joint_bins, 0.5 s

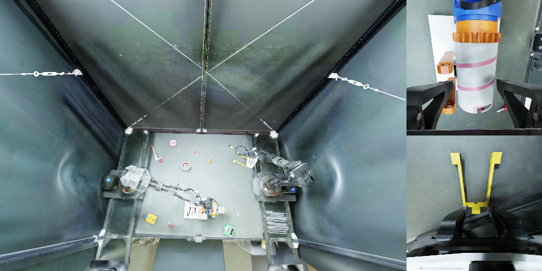R joints -60 -10 58 1 40 -32, 178 -364 36, 1 1 -100, 89 -46 0, 48. L joints -14 22 1 -10 64 -10, -145 50 94, -18 -1 -98, -98 3 18, 63. Camera -196 16 1252, 43 -2 -90, 1 -100 3

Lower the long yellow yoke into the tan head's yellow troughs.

128 129 128 128 127 128 190 128 128 128 128 128 128 255
